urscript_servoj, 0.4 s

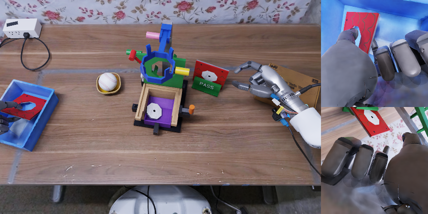R joints 6 -76 -107 -87 39 37 -22, 596 -263 182, 29 85 -44, -93 36 6, 34, tips -49 -138 235, -46 -183 235, -19 -143 134, -1 -140 129, 18 -149 122. L joints -36 51 136 -40 -124 59 1, 554 491 70, 39 -70 -60, -51 38 -77, 30, tips -59 145 226, -58 183 226, -29 149 127, -8 150 123, 8 157 114. Camera 149 -4 863, 46 -1 -89, -4 -100 -1
servoj([0.1096, -1.3324, -1.8692, -1.5209, 0.6868, 0.6469, -0.3782]) # right
rq_move(163) # right
set_thumb([-0.049, -0.138, 0.235]) # right
set_index([-0.046, -0.183, 0.235]) # right
set_middle([-0.019, -0.143, 0.134]) # right
set_ring([-0.001, -0.140, 0.129]) # right
set_little([0.018, -0.149, 0.122]) # right
servoj([-0.6351, 0.8906, 2.3661, -0.6927, -2.1592, 1.0290, 0.0204]) # left
rq_move(176) # left
set_thumb([-0.059, 0.145, 0.226]) # left
set_index([-0.058, 0.183, 0.226]) # left
set_middle([-0.029, 0.149, 0.127]) # left
set_ring([-0.008, 0.150, 0.123]) # left
set_little([0.008, 0.157, 0.114]) # left

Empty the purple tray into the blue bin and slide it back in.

rq_move(157) # right
set_thumb([-0.048, -0.139, 0.235]) # right
servoj([-0.8639, 1.1549, 2.4186, -1.1216, -2.0079, 0.9054, 0.1422]) # left
rq_move(168) # left
set_thumb([-0.059, 0.146, 0.226]) # left
set_index([-0.057, 0.183, 0.226]) # left
